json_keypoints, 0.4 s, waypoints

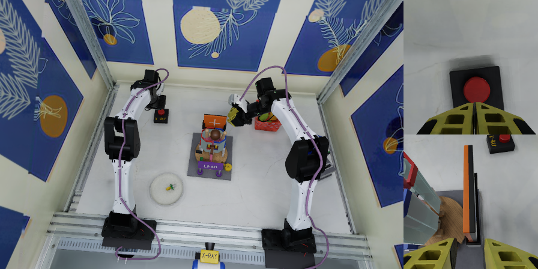R 439 -57 178, 2 78 -62, 100 -7 -5, 23. L 551 279 87, 42 -3 -91, -6 -100 0, 0. Camera -119 40 946, 52 2 -85, 7 -100 2
{"right": {"points": [436.3, -150.4, 252.5, 417.5, -55.4, 178.6, 460.0, -58.2, 176.5]}, "left": {"points": [500.8, 281.7, 195.8, 550.6, 268.6, 87.0, 551.7, 288.5, 86.9]}}

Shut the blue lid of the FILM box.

{"right": {"points": [411.0, -210.8, 285.5, 419.2, -114.9, 210.6, 458.8, -130.3, 207.3]}, "left": {"points": [500.6, 281.4, 196.2, 550.5, 268.2, 87.4, 551.7, 288.1, 87.3]}}
